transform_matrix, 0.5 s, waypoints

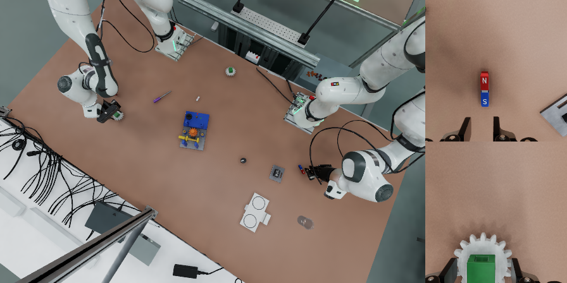R 603 -513 34, 0 1 -100, 98 -20 0, 60. L 306 652 84, -14 -21 -97, 82 -57 0, 27. Camera 594 201 971, -16 -10 -98, -51 86 -1
right matrix: 0.204 0.979 0.003 0.603 0.979 -0.204 0.008 -0.513 0.008 0.001 -1.000 0.034; gripper: 0.060
left matrix: 0.548 0.824 -0.144 0.306 0.796 -0.567 -0.211 0.652 -0.256 0.001 -0.967 0.084; gripper: 0.027

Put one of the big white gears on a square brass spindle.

right matrix: 0.202 0.979 0.001 0.602 0.979 -0.202 0.007 -0.513 0.007 -0.001 -1.000 0.034; gripper: 0.020
left matrix: 0.548 0.824 -0.143 0.306 0.796 -0.567 -0.211 0.652 -0.255 0.002 -0.967 0.084
